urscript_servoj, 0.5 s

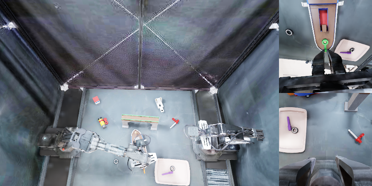R joints -3 -57 43 1 83 -1, 1 -321 225, 0 34 -94, 100 -1 0, 38. L joints -13 34 -26 1 81 -120, -129 -31 99, 2 -1 -100, 27 -96 1, 7. Camera -222 6 1251, 44 0 -90, 2 -100 1
servoj([-0.0579, -0.9879, 0.7472, 0.0196, 1.4413, -0.0216]) # right
rq_move(106) # right
servoj([-0.2354, 0.5989, -0.4501, 0.0102, 1.4136, -2.0963]) # left
rq_move(226) # left

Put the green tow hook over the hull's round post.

rq_move(107) # right
servoj([-0.2253, 0.6028, -0.3937, -0.0105, 1.3419, -2.0832]) # left
rq_move(255) # left
